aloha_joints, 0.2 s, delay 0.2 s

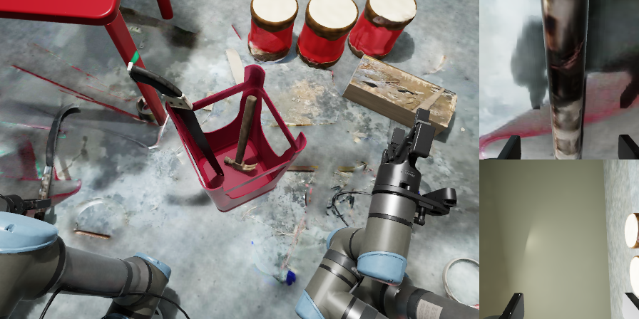R joints -36 -62 -137 33 18 77, 445 -355 536, 94 -35 6, 6 -2 -100, 88. L joints -21 -107 -124 -31 70 246, 389 700 41, 34 1 -94, -3 100 0, 87. Camera 150 -4 1080, 36 0 -93, 0 -100 0
[-0.361, -1.873, -2.161, -0.544, 1.220, 4.293, 1.00, -0.631, -1.090, -2.397, 0.585, 0.306, 1.337, 1.00]

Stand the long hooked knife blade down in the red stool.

[-0.365, -1.886, -2.162, -0.530, 1.221, 4.289, 0.99, -0.631, -1.090, -2.397, 0.585, 0.306, 1.337, 1.00]
